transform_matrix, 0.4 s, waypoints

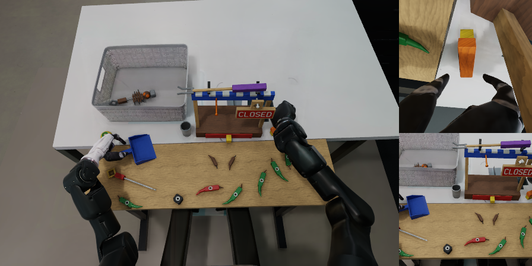R 574 -296 56, 16 -47 -87, 94 33 0, 47, tips 2 83 169, 2 146 186, -10 96 122, -27 101 119, -48 106 117. L 515 266 56, 18 -56 -81, 96 30 0, 34, tips -5 99 165, -3 152 173, 7 109 114, 24 112 115, 42 111 114. Camera 146 -12 862, 45 2 -89, -4 -100 -4
right matrix: -0.289 0.943 0.164 0.574 0.816 0.332 -0.472 -0.296 -0.500 -0.002 -0.866 0.056; gripper: 0.047; thumb: 0.002 0.083 0.169; index: 0.002 0.146 0.186; middle: -0.010 0.096 0.122; ring: -0.027 0.101 0.119; little: -0.048 0.106 0.117
left matrix: -0.239 0.955 0.176 0.515 0.776 0.296 -0.556 0.266 -0.583 0.003 -0.812 0.056; gripper: 0.034; thumb: -0.005 0.099 0.165; index: -0.003 0.152 0.173; middle: 0.007 0.109 0.114; ring: 0.024 0.112 0.115; little: 0.042 0.111 0.114

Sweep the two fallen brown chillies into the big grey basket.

right matrix: -0.288 0.944 0.163 0.575 0.817 0.331 -0.472 -0.295 -0.499 -0.003 -0.866 0.030; gripper: 0.045; index: 0.002 0.147 0.186
left matrix: -0.251 0.952 0.174 0.512 0.775 0.305 -0.554 0.275 -0.580 -0.004 -0.814 0.021; gripper: 0.039; thumb: -0.005 0.100 0.165; index: -0.003 0.151 0.173
